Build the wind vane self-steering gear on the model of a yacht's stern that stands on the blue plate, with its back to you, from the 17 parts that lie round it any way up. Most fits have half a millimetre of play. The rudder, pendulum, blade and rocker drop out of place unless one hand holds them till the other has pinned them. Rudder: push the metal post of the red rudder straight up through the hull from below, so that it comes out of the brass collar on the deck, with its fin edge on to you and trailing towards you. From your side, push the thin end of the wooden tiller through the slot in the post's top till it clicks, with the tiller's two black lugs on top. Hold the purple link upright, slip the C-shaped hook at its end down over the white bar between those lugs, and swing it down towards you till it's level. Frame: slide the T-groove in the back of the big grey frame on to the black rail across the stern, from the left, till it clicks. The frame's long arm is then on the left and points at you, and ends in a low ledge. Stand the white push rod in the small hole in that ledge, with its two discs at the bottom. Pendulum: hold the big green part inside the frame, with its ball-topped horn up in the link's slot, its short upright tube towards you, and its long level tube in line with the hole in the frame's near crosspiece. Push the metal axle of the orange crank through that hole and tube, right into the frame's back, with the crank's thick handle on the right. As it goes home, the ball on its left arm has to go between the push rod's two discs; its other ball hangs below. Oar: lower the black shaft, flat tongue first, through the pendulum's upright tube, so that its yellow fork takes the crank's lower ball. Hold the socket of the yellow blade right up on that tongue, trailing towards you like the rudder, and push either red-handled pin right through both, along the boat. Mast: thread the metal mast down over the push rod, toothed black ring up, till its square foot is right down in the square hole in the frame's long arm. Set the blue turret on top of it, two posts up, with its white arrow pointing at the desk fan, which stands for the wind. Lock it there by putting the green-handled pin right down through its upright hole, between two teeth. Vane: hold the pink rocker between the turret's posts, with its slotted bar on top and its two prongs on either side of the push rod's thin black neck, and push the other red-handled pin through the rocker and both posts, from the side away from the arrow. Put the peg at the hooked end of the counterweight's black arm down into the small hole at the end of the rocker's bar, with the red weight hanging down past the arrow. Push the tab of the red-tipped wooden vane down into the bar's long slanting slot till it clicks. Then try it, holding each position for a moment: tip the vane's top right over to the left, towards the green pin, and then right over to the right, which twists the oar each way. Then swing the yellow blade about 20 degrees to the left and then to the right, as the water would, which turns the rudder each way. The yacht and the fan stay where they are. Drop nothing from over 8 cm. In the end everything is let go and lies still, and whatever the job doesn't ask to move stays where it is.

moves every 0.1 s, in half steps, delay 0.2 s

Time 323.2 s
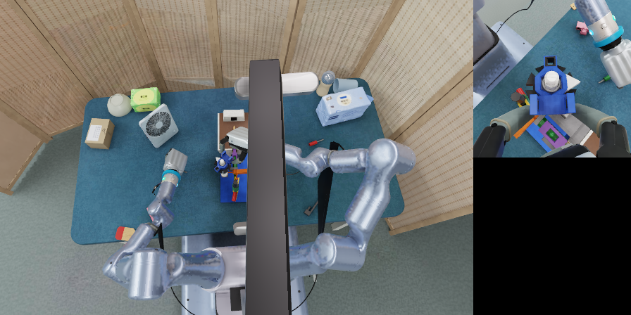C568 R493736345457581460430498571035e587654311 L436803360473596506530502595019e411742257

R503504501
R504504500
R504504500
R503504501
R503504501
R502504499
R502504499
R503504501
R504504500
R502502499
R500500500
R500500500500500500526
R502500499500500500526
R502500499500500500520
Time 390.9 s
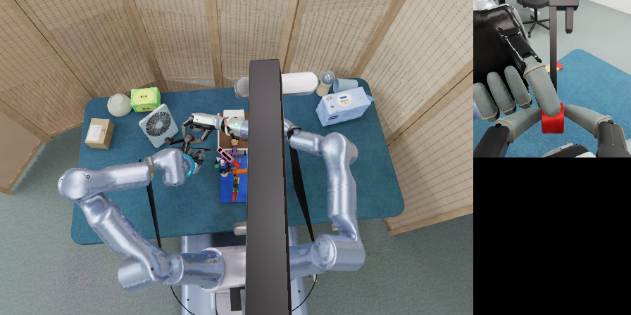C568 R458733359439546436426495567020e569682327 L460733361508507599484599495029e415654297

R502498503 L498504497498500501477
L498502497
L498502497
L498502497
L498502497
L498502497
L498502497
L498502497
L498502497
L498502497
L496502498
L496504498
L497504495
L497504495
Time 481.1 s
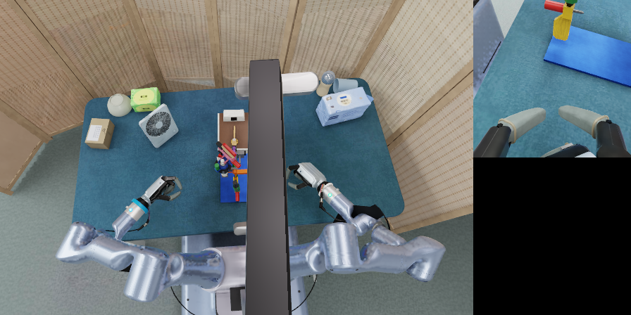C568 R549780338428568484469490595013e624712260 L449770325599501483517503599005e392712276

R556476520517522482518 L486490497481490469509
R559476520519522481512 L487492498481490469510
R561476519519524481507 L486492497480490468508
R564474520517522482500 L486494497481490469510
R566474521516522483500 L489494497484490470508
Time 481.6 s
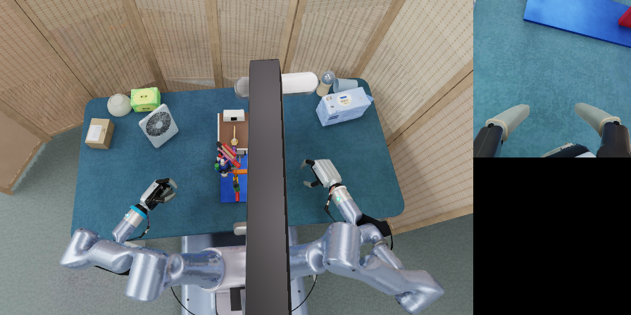C568 R566775343444582511486478596048e616717239 L445766324594467497510519598017e393717272

R547480516512514488500 L495496499490494480506
R544480515510512489500 L495496499492494484508
R558478519511512487500 L490494499489494478507
R561476519512512488500 L492496498486494478505
R535488511508508493500 L492496498487492475507
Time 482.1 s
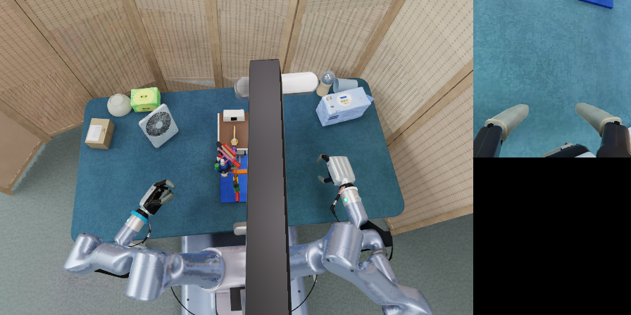C568 R580769348459587527495468595049e608721230 L442765324585448508509529595025e394721269

R512496504 L492494498484490470507
L492494498482490466509
L490494499484490465507
L489496497484490465508
L491494496484490465507
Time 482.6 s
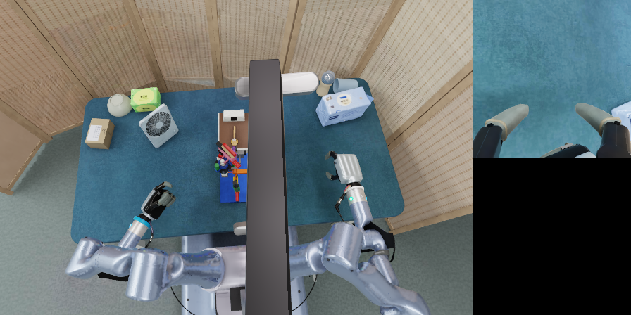C568 R586767349464587533498464593049e607722229 L439763323568430523511540591032e395723266

L492494498484490465508
L492494498485490464506
L492496498486492466507
L492496498486492466506
L490494499485490464506
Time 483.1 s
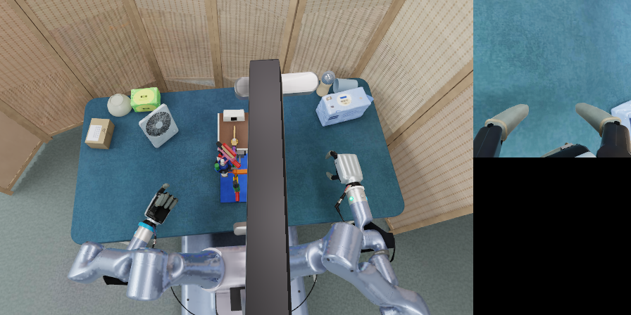C568 R586767349464587533498464593049e607722229 L436761323543418537517548586039e395725264

L492494498485490464505
L492496498487490463506
L490496499487490463505
L492496498487490463506
L492496498488490465505
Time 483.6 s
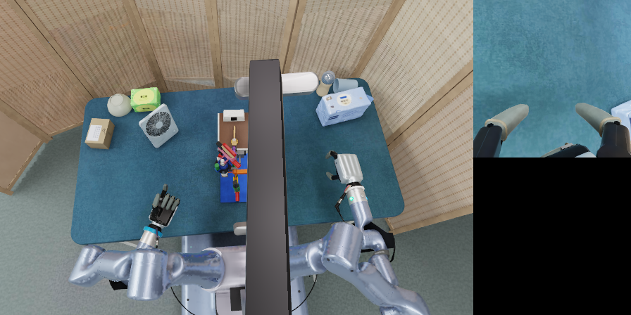C568 R586767349464587533498464593049e607722229 L434760323513415550526552581043e396726261

L492496498488490465505
L491496501489490462505
L491496501489492462505
L492496498490492464500
L492496498490490464500e498498485
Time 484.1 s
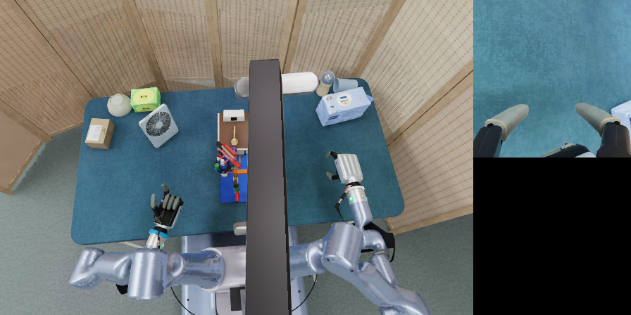C568 R586767350464587533498464593049e607722229 L431759323480422559537550578047e396727260

L490496499490490464500
L494498501495494480500
hold
hold
hold
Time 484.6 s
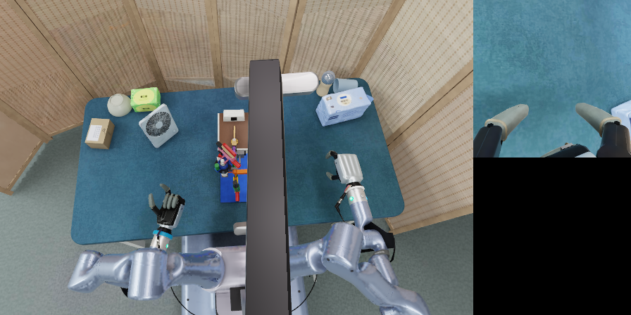C568 R586767350464587533498464593049e607722229 L429758322455436563545545577047e395726258

hold
L497498499497496483500
L493498500492494467500
L492496498492492463500
L489496497493490465500
L490496499493490465500
L490496499493492465500
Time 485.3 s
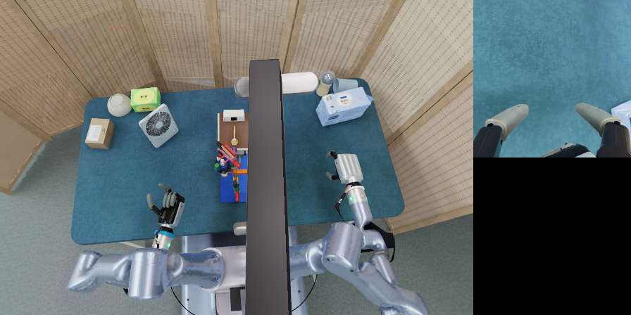C568 R586767349464587533498464593049e607722229 L428758322440451563551538577047e395726257

L490496499494492464500
L490496499494490464500
L490496499494490464500
L488494500494492464500
L487496498494492464500
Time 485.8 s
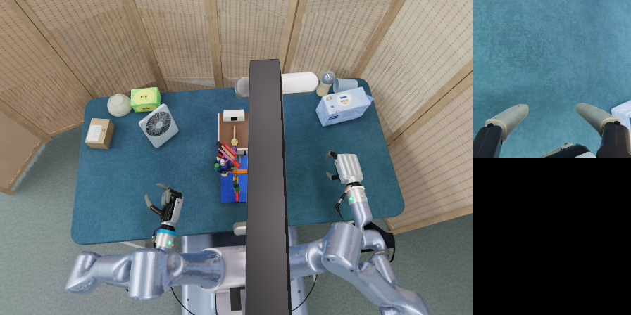C568 R586767349464587533498464593049e607722229 L426758322424476561555526579047e395725257

L488496500495490465500
L490496499497490464500
L488496500496492463500
L488494500497492464500
L488494500498492466500
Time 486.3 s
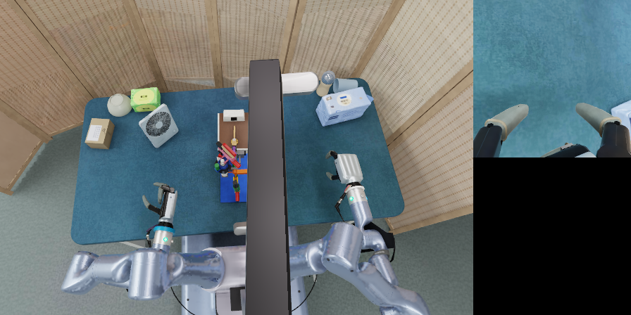C568 R586767349464587533498464593049e607722229 L423757322417511554555509583047e393722257

L489496502499492463500
L489496502499490463500
L488496500500490465500
L488498500499492463500
L486502499500492465500
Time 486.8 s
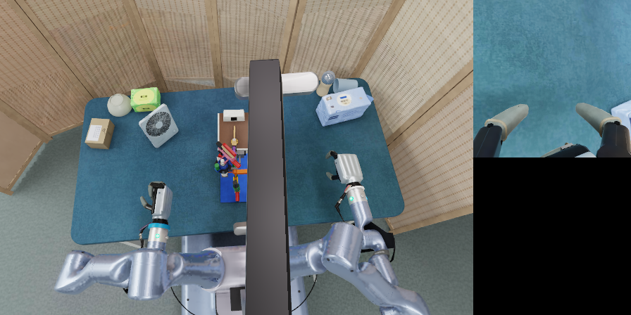C568 R586767349464587533498464593049e607722229 L421757322421538548550495587048e391718257

L484506500500492465500
L483510499500492465500
L483508499501492467500
L484506500503492466500
L482504501503490466500
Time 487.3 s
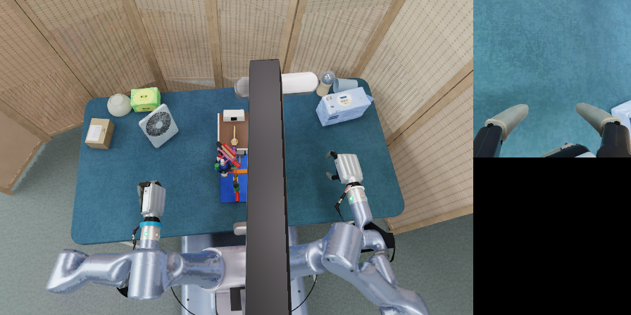C568 R586767349464587533498464593049e607722229 L418759321438566542537478590048e388712257

L482500501503492466500
L484498500503492466500
L484496500504492467500
L487496501504492465500
L487492501504492467500
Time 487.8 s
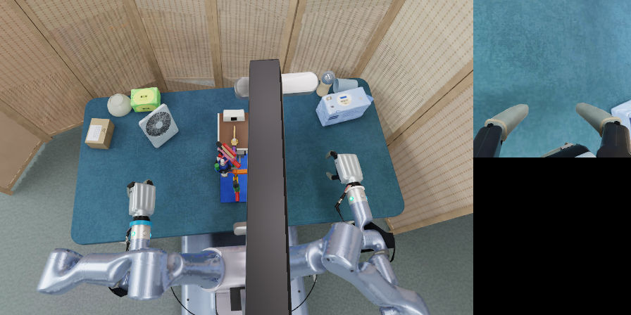C568 R586767349464587533498464593049e607722229 L415761321461583539521466592048e386705257

L487490501504492467500
L489488502504492465500
L488488503505492466500
L489488502505492466500
L489490502505492466500
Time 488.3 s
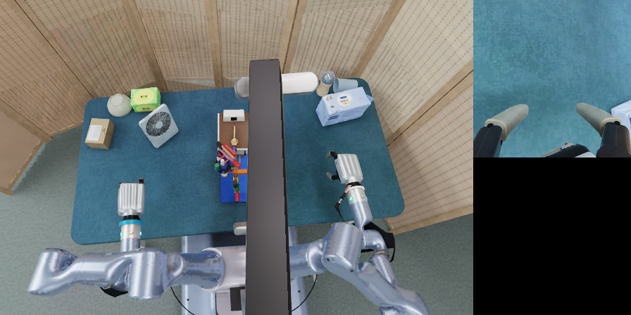C568 R586767349464587533498464593049e607722229 L414759322489591541501459591048e385699257

L487494501507492465500
L482498501508492467500
L478504502505494481500
L476504503501498495500
L480504503501500497500
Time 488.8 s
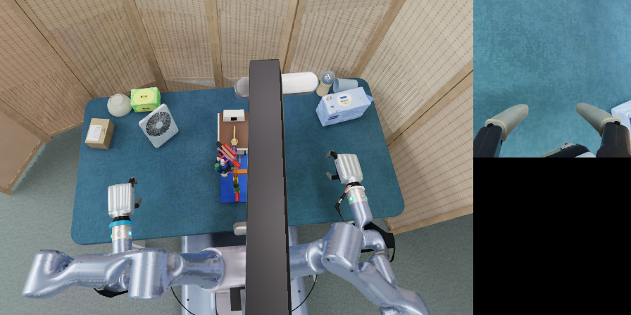C568 R586767349464587533498464593049e607722229 L412758322515588545482457589048e384695256

L485504502
L485504502501500497500
L485502502
L485502502
L492502502500500500500
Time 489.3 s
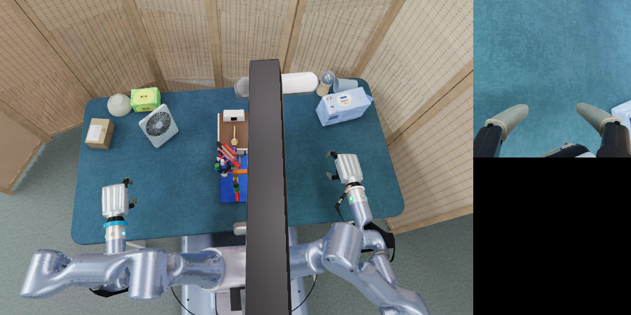C568 R586767349464587533498464593049e607722229 L407759322519587546479457588048e384693256

L497500502
hold
hold
hold
hold
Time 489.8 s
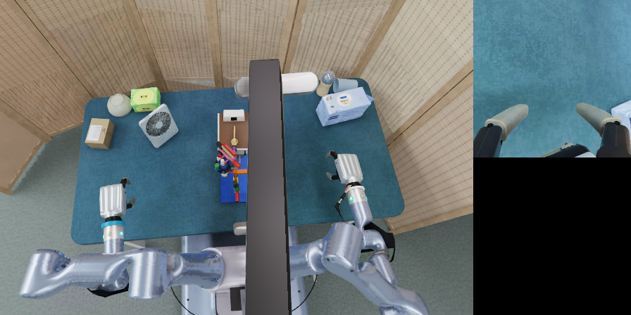C568 R586767349464587533498464593049e607722229 L405760322519587546478458588048e384693256

hold
hold
hold
hold
hold
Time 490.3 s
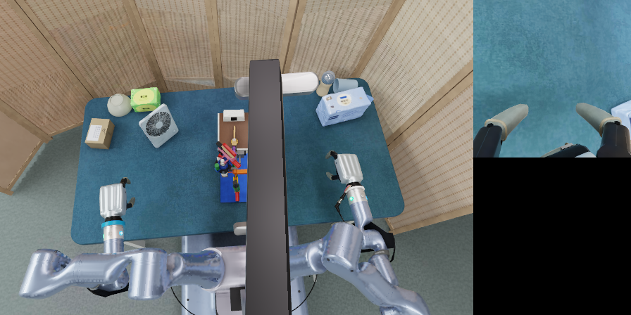C568 R586767349464587533498464593049e607722229 L405760322519587546479457588048e384693256

hold
hold
hold
hold
hold
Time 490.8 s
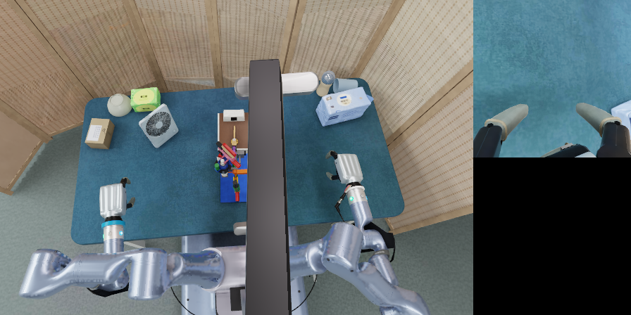C568 R586767349464587533498464593049e607722229 L405760322519587546479457588048e384693256

done
